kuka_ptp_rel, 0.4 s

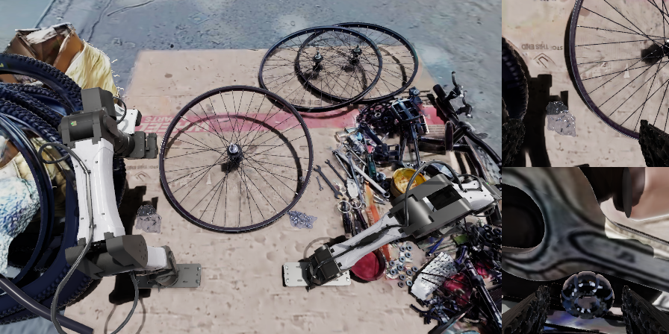R joints -71 129 100 -62 0 -104, 142 -629 19, -1 3 -100, 54 -84 -3, 57. L joints 13 77 98 -85 7 9, 271 278 306, 44 -1 -90, 3 -100 3, 94. Camera -182 -39 919, 54 1 -84, -1 -100 -2

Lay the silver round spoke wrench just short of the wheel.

R: PTP_REL {A1 0.00, A2 -0.02, A3 -0.11, A4 0.07, A5 -0.01, A6 -0.04}
R: GRIP(58.7)
